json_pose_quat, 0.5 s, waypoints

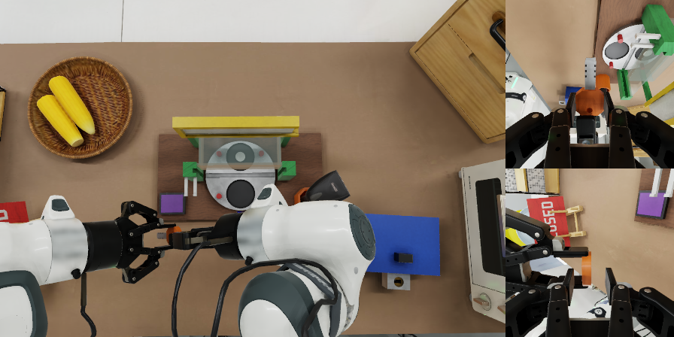R 436 150 252, -6 79 -61, 3 -61 -79, 37. L 439 177 248, 3 -60 -80, 100 5 0, 36. Camera 484 11 870, 13 1 -99, -1 -100 -1
{"right": {"position": [0.436, 0.150, 0.252], "rotation": [0.443, -0.896, -0.028, 0.021], "gripper": 0.037}, "left": {"position": [0.439, 0.177, 0.248], "rotation": [0.232, 0.653, 0.687, -0.219], "gripper": 0.036}}

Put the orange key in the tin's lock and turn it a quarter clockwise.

{"right": {"position": [0.439, 0.166, 0.243], "rotation": [0.444, -0.896, -0.024, 0.009], "gripper": 0.038}, "left": {"gripper": 0.000}}
